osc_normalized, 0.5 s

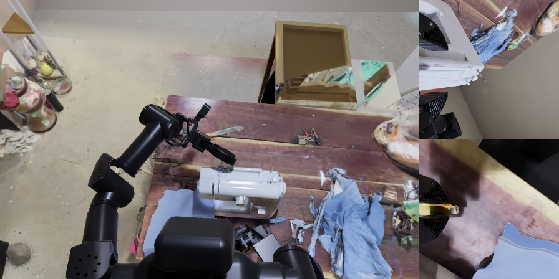R 181 -141 34, 13 14 -98, 86 48 18, 15. L 422 -118 291, -44 -86 -26, -57 5 82, 60. Camera -17 -25 1315, 45 -1 -89, -1 -100 0

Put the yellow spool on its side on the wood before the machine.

[0.006, 0.013, -0.059, -0.016, 0.005, -0.003, 0.99, 0.001, 0.002, 0.001, 0.000, 0.000, 0.000, -0.13]
